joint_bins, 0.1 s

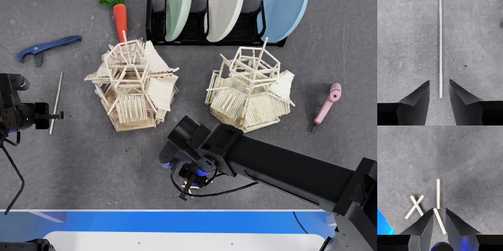R joints 54 102 68 -43 0 -8, 218 -17 57, 10 17 -98, 87 -49 1, 13. L joints 13 86 53 -28 7 12, 349 364 85, 49 -1 -87, -1 -100 0, 21. Camera -3 10 848, 39 -2 -92, 0 -100 2

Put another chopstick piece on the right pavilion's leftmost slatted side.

128 132 128 133 128 128 38 128 128 128 128 128 128 61
